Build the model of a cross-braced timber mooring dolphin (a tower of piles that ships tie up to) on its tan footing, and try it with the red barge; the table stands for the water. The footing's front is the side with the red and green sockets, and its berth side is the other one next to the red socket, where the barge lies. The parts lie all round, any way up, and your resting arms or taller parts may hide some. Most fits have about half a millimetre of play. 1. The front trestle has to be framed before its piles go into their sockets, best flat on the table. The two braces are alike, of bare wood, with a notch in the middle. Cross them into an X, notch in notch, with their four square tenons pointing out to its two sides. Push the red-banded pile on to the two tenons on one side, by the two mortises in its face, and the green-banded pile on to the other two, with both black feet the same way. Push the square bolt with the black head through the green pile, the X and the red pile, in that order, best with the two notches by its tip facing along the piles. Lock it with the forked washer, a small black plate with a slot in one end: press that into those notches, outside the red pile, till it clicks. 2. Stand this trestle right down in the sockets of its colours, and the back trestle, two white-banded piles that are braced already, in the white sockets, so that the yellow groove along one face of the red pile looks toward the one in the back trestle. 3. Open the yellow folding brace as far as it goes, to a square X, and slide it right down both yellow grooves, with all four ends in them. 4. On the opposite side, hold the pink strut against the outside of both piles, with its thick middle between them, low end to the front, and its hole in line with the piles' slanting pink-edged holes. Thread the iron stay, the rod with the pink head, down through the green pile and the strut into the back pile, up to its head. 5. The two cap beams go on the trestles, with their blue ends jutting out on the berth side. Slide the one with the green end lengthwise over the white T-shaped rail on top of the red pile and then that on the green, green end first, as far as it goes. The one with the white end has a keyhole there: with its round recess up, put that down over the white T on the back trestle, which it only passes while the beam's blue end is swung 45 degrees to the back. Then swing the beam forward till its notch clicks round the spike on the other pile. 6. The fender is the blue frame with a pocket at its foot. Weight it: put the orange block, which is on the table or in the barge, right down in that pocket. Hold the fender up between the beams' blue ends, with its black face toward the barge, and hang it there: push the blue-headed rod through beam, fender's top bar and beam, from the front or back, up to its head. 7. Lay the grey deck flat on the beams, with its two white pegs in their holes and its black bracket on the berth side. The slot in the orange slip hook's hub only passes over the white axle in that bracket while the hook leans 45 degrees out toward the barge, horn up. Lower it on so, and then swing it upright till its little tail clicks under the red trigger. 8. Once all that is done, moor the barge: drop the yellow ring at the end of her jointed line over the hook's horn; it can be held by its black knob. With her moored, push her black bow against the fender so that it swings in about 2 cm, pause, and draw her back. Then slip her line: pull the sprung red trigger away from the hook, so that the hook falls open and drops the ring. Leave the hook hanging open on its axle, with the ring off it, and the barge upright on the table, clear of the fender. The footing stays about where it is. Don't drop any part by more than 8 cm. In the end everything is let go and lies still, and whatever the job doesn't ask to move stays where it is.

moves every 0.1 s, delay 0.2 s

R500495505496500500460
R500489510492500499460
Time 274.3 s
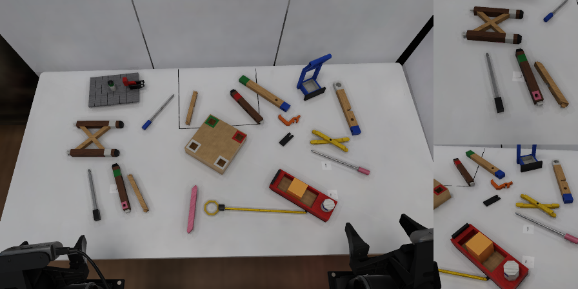C564 R575652284487552585599503514100 L424655276494560580600498509100

R499481522488500499460
R499476531486500499476
R499476547483500499489
R498476560482500499500
R494486572483493493500
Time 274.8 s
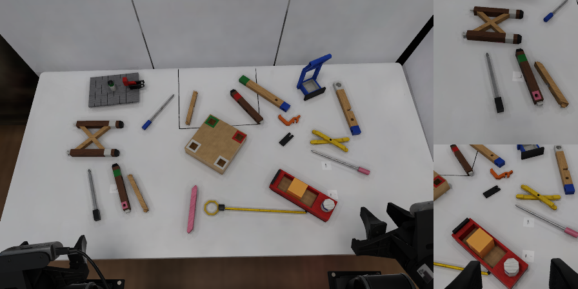C564 R574646292488567573599504513043 L424655276494560580600498509100

R489495578485486486500
R482508571489476478500
R475516562492469474500
R468521549495464472500
R463523541496462472500
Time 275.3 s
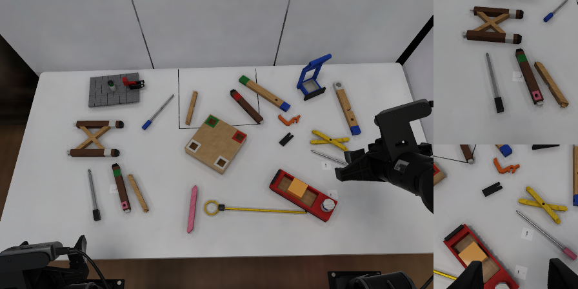C564 R568646321489584553593490535043 L424655276494560580600498509100

R459521533499461473500
R457520529500461473500
R454520523502460474500
R451519519503460475500
R448518513505459476500
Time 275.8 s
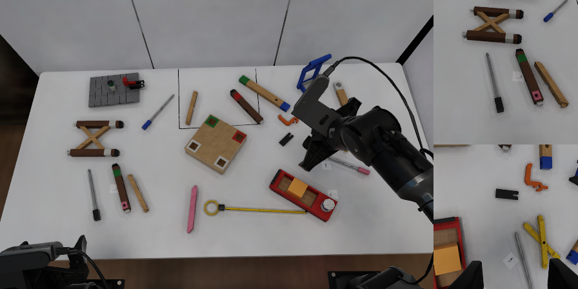C564 R551656332495590543558467575043 L424655276494560580600498509100

R446518510506459476500
R445517505507459476500
R443516502507459477500
R441516498508459478500
R440515495509459478500
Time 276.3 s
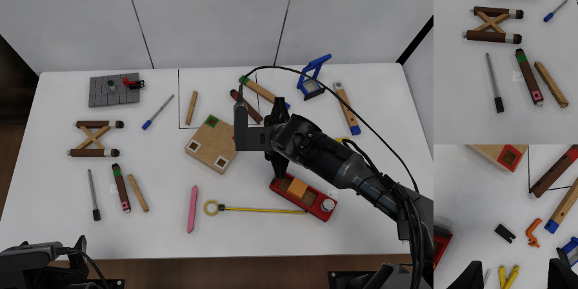C564 R529665334500589546495454589043 L424655276494560580600498509100

R439516490510458479500
R438515486511458479500
R436515482511458479500
R435516478512458480500
R435517474513458481500
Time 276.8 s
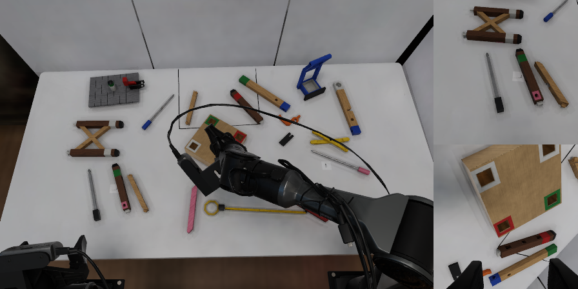C564 R502674327495583555430458557043 L424655276494560580600498509100

R435518471514459481500
R435521467515459481500
R434523464515459482500
R437527463515460483500
R439530463515462484500
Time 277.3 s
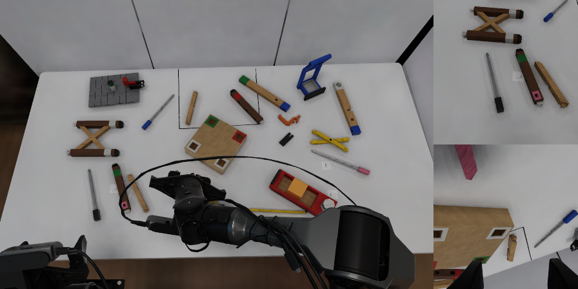C564 R476684313481576563403476501043 L424655276494560580600498509100

R447532469513467486500
R453533475512472488500
R466530493508482492500
R475527508506490496500
R486515511503495498500
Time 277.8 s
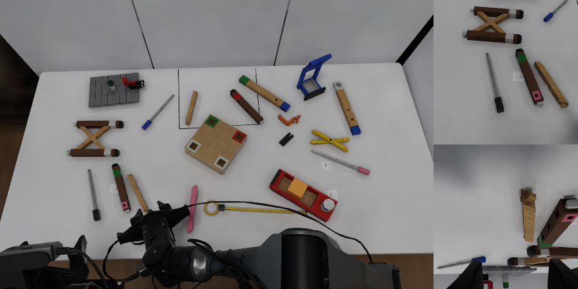C564 R456699299467571562410496456043 L424655276494560580600498509100

R493506510502498499500
R497499507
R498498505
R499499504
R500500504
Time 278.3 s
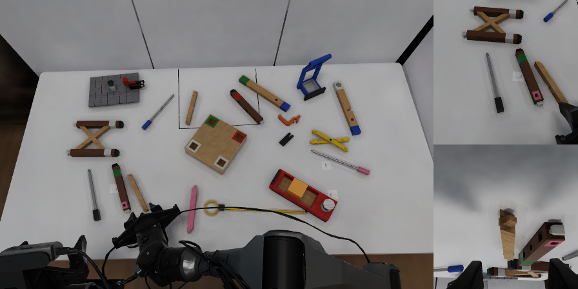C564 R453703301465570562412498453043 L424655276494560580600498509100

R500500504
R500500503
hold
hold
hold
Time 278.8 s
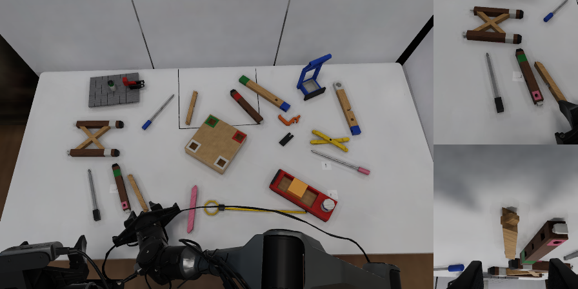C564 R453703302465570562412499452043 L424655276494560580600498509100

hold
R497508506
R494515513
R495514512
R495514512
R495512510
R494511509
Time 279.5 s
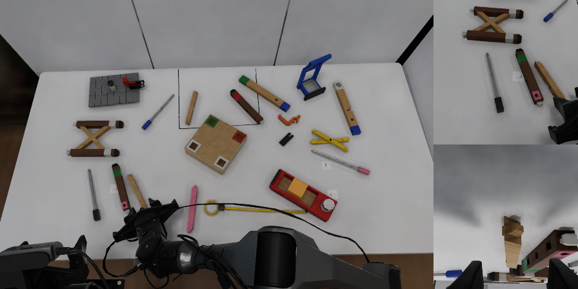C564 R451707306466570563412499453043 L424655276494560580600498509100

R495510508
R497506505
R497504504
R497504504
R496505505
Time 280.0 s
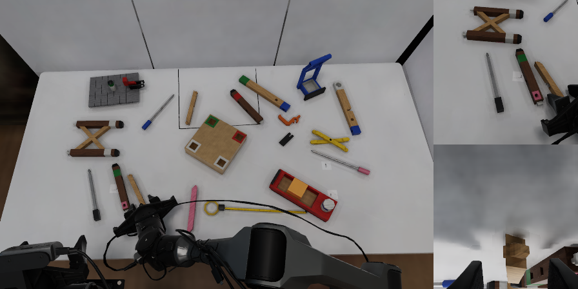C564 R449711309466570562412499453043 L424655276494560580600498509100

R497506506
R497506506
R497504504
R498502501
hold
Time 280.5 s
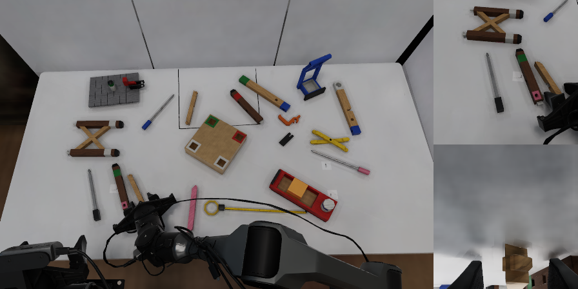C564 R448713311465570563412499452043 L424655276494560580600498509100

hold
hold
R500501499500500500460
R500501499500500500460
R500501499500500500473
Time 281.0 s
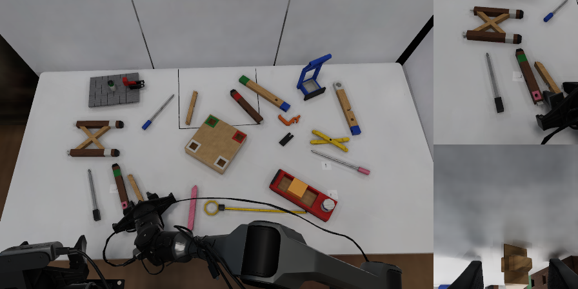C564 R448713311465570563412499452027 L424655276494560580600498509100

R500501500500500500490
R500501500500500500490
R500501500500500500490
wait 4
R500493499 L500500500500500500460
R499485499 L500500500500500500460
R499479499 L500500500500500500460
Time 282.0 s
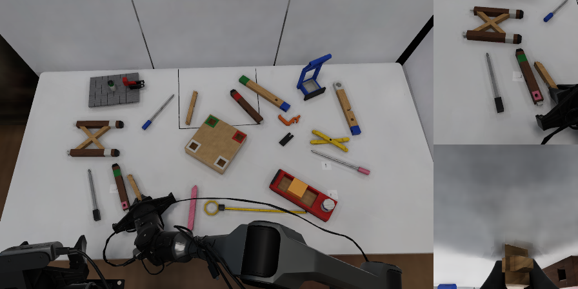C564 R448713311465570563412499452012 L424655276494560580600498509085

R500472500 L500500500500500500468
R503465499499502503490 L500500500500500500481
R506461498497502505490 L500500500500500500494
R512456495492504510490
R518453492489505513490
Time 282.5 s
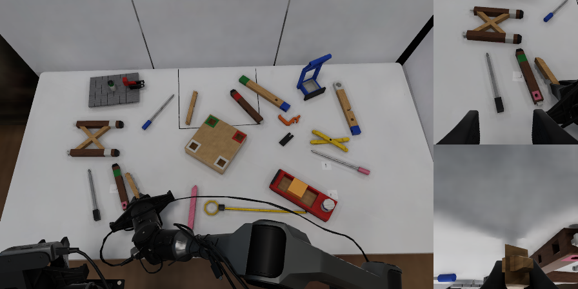C564 R448705311464570562412497452012 L424655276494560580600498509034

R524449491483508521490 L500493507497500500500
R529446492479511527490 L501486514495500500500
R534449493475515531490 L501476528492500500500
R536453493473516533490 L501469540491501500500
R537459492471517534490 L502469555490502500500
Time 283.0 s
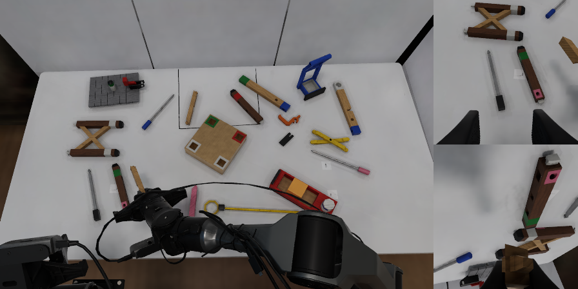C564 R456688308453571552412469464012 L424654278493564577600499510034

R537464490470517534490 L501475557490502499500
R524475492479512524490 L503481548494501499500
R523477490479511523490 L516489550496509502500
R527476488477511524490 L524493556497515505500
R534474484471512528490 L541499548498528509500
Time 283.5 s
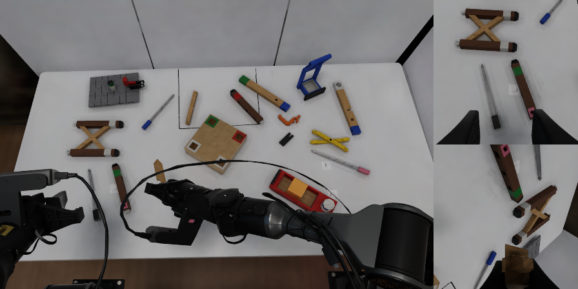C564 R470673306434565539431428503012 L425644298497575566600500505034

R536473483468514530490 L555504535500538510500
R534473481465514531490 L563506517503543511500
R533473480464513531490 L565506506505544511500
R531473479464512530490 L563505495506544511500
R530474478465510529490 L561508487506543511500
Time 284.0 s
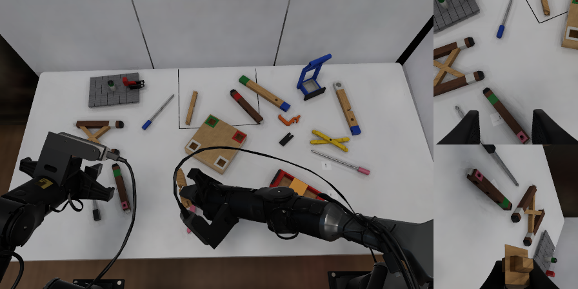C564 R484665300420553528461419544012 L442645311515576563592513463034

R526474482469508526490 L558509479508543512500
R523473485472507524490 L556509475509543511500
R517473492478505521490 L552508473510542511500
R514473496482505519490 L549507472511541511500
R508481498489503513490 L545506474511537510500
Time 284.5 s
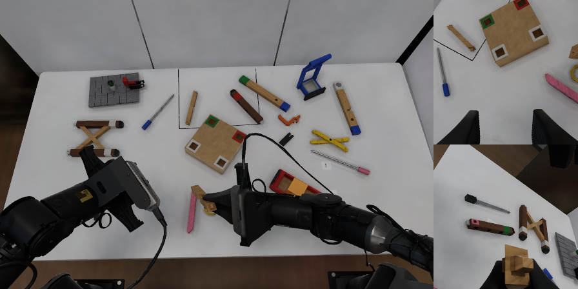C564 R496655294408532521498443582012 L468647303541574554545535418034

R505488498495501507490 L542506477510533508500
R503493499498501504490 L538507486508526507500
R502495499 L536508493506522508500
R502496498 L525505497503513505500
R501495499 L515500499501506501500
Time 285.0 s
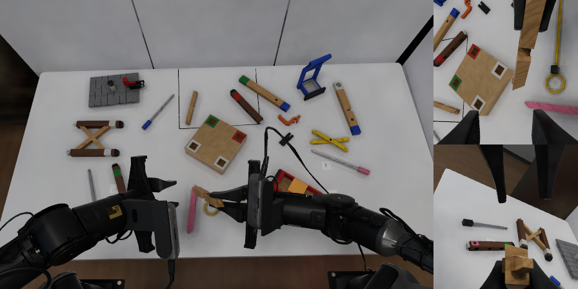C564 R498651294406526520505451587012 L483649296552573543503549413034

R501496499 L508498499
R500497500 L507498500
L507498499
L506498499
L505498500
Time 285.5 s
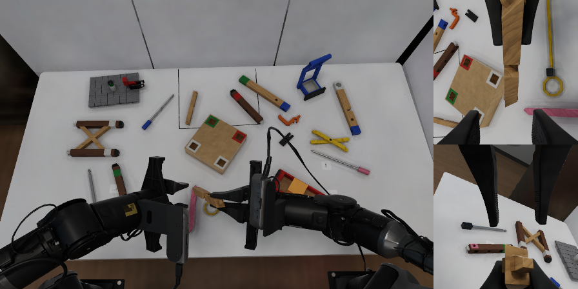C564 R498650294405524521507451587012 L487651296552575540493551414034

L503499500
hold
hold
hold
hold
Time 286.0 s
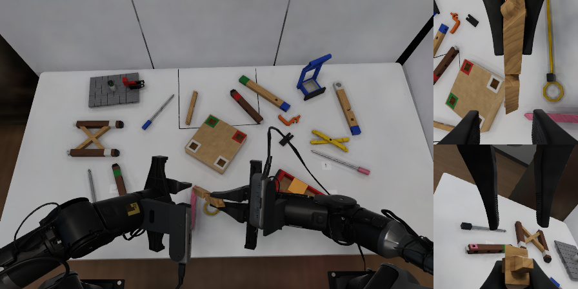C564 R498650294405524521507451587012 L488650295553575540494550414034

L505508502
L509515504499500501500
L507515504
L506517504
L505517504
L505517504
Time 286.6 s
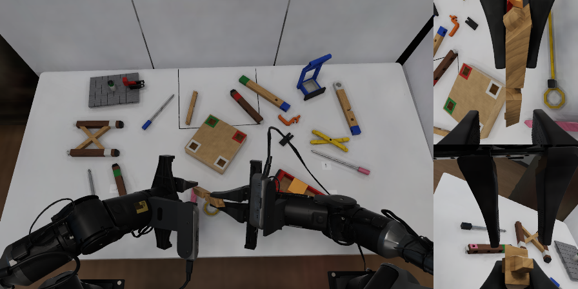C564 R498650294405524521507451587012 L491653297554575539494549413034

L503515503
L502513503
L501512504
L501512504
L501512504
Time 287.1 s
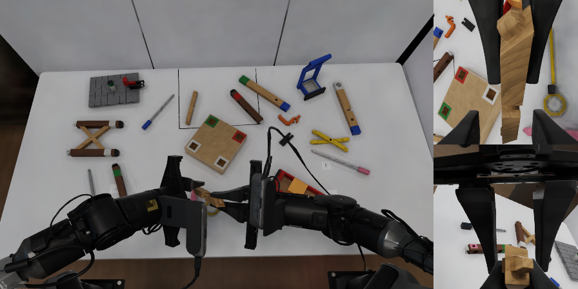C564 R498650294405524521507451587012 L494657298554575539495549413034

L500512504
L498509503
L496507502
L495506501
L495506501
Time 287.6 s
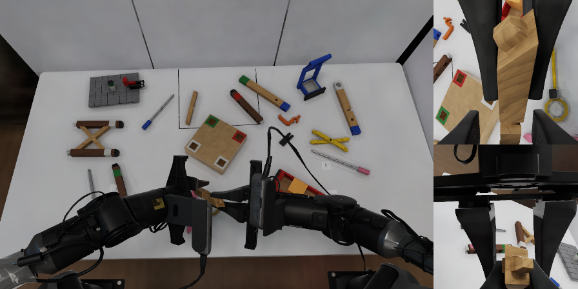C564 R498650294405524521507451587012 L496659299554575538495549413034

L495506501
L495506501
L496505501
L498503501
hold
hold
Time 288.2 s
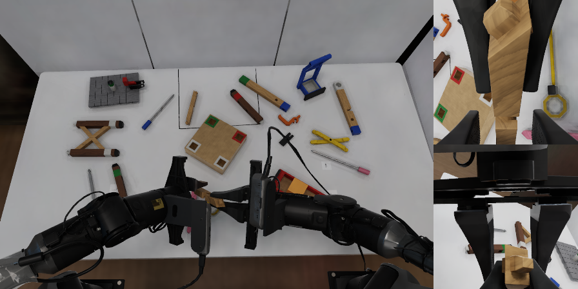C564 R498650294405524521507451587012 L495660299553576538494549413034

hold
L500500500500499501465
L500500500500499501465
L500500500500499500481
L500500499499500500489
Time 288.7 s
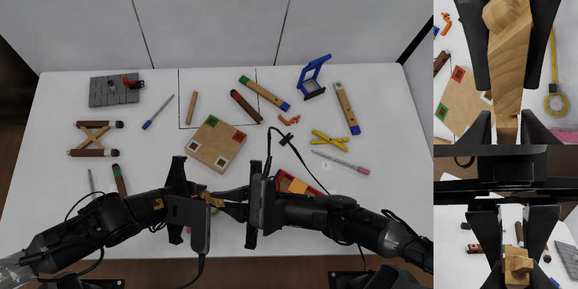C564 R498650294405524521507451587012 L495660300552576539494549413011

L500500499499500500489
L500500499500500500489
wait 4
R500500500500500500518
R500500500500500500518
R500500500500500500513
hold
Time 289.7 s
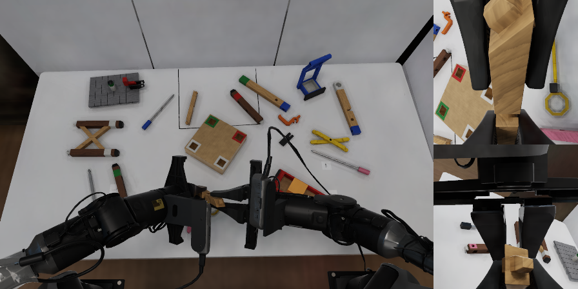C564 R498650294405524521507451587027 L495660300552576539494549413011

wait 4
R510498497
R520497495
R531495498500502499500
R537495500500504498500
R543490519501514498500 L493507507502501506490
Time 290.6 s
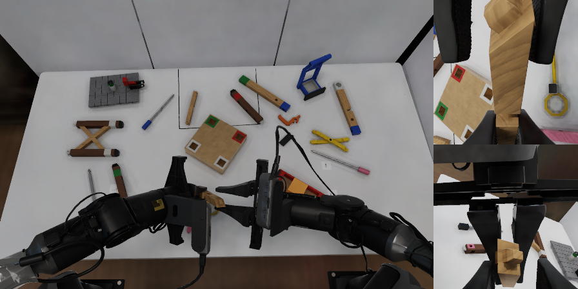C564 R503648294405522523509451586028 L495660300553576539494549413011

R547487537502523498500 L487514514504502512490
R551483550503530500500 L477522523506503520490
R555480557504534501500 L471526531507505525490
R558476557504535501500 L463529539507507531490
R561472556505536502500 L458529544507509535490
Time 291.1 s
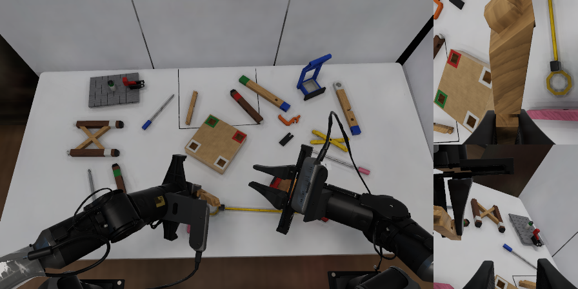C564 R522641308416521550534447578028 L488668304539583541482550415011

R566471551504537503500 L452531547505510539490
R570472547503538504500 L448533549503510540490
R575474540502538504500 L446535549500510540490
R578475534500538504500 L445536548498509538490
R581479525498538506500 L449540545497508535490
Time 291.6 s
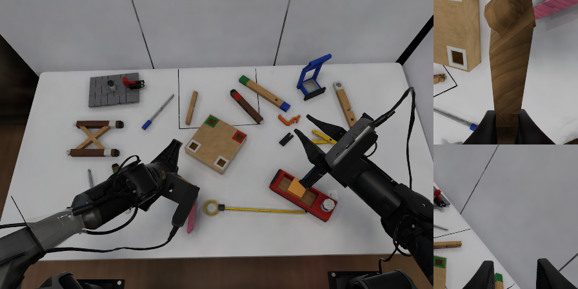C564 R547630329450514586569447549028 L469683322498591541447534422011

R583482519496539507500 L452544542497507532490
R586490508493539509500 L462546534497506525490
R586496500490540510500 L471546528498505518490
R580506488484539514500 L483541519499503510490
R575514480481539518500 L494537513501502504490
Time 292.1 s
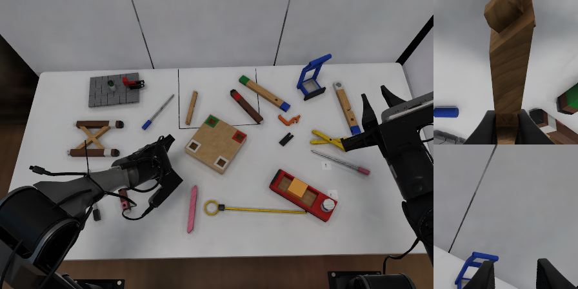C564 R577624336494516598589456513028 L451701335466586537432504427012

R557524470476533522500 L499522508
R540531464474527525500 L500511505
R516532464473518525500 L498504502
R499530466475511525500 L497502501
R490522470480506522500 L497502500
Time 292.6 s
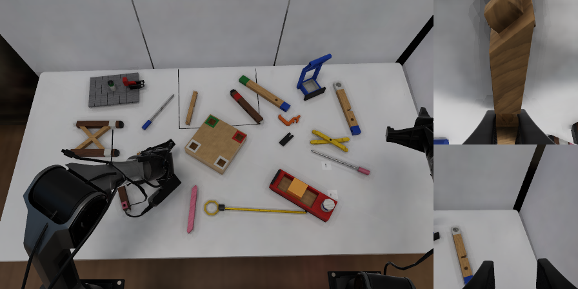C564 R603631326530551580595483475028 L449712339462584538430500429012

R486515472484503520500 L497502500
R490509482490501512500 L498502500
R494504491494500506500 L498502500
R499502497497500501500
hold
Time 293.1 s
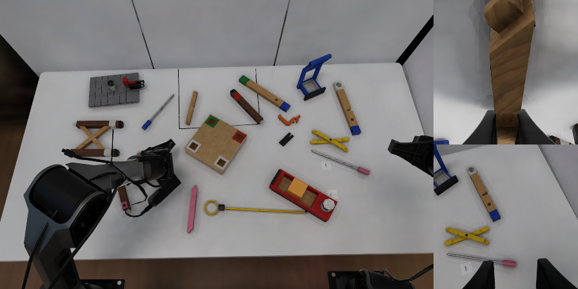C564 R599637317519572567596501471028 L449712339462584538430500429012

hold
hold
hold
hold
hold
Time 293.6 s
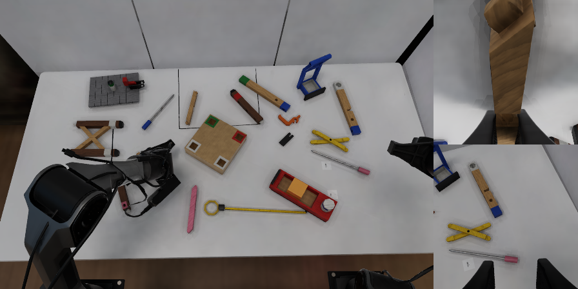C564 R599637316519572566596501471028 L449712339462584538430500429012

hold
hold
hold
hold
L501502499499499499490
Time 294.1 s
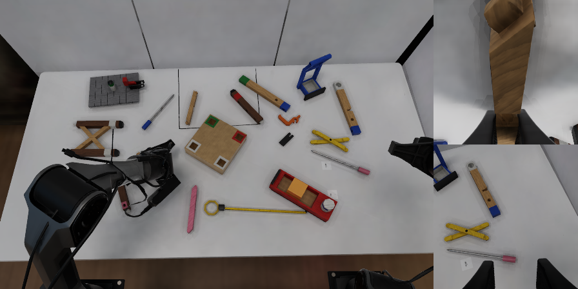C564 R599637316520573566596501471028 L449712339462584538430500429012

L501504499
L501506499498499498490
L502506499498499497490
L502505499
L502504498
L500500500500500500490
hold
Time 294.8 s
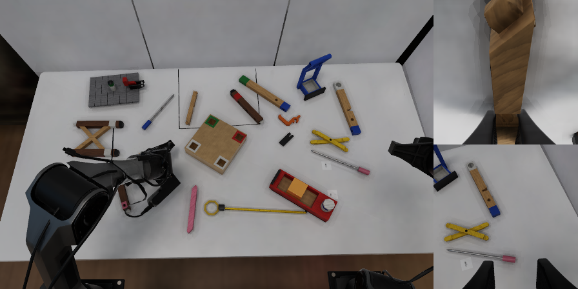C564 R599637316520573566596501471028 L448714338462585537430500429012

hold
hold
L500501499500500500520
L500501499500500500520
L500501499500500500515
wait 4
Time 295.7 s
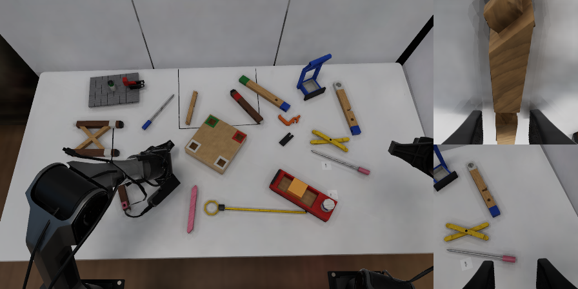C564 R599637316520573566596501471028 L448714338462585537430500429030

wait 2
L504494497
L507487495
L509482492
L509477491
L511470492501497499500
L513466492502494497500
L519461495504485492500
L524458500507478488500
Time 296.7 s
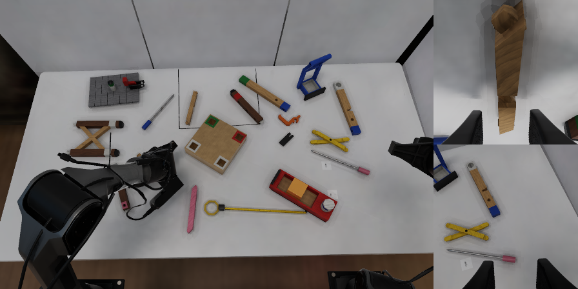C564 R599637316520573566596501471028 L452707335463586536431500427030

L527458505508470483500
L527460508508464480500
L526464511508461478500
L526467514507459477500
L523472518507458477500
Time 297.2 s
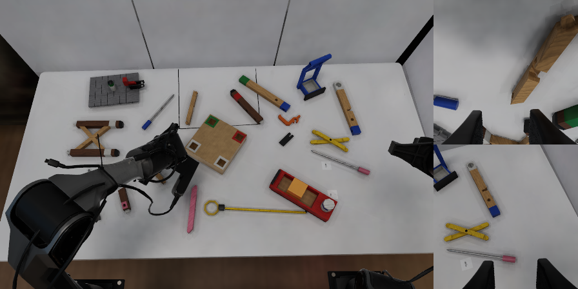C564 R599637316520573566596500471028 L462694337468590530466519408030

L521476520506458477500
L519481523505458478500
L519483525505458478500
L518486528505458477500
L517488530504457477500
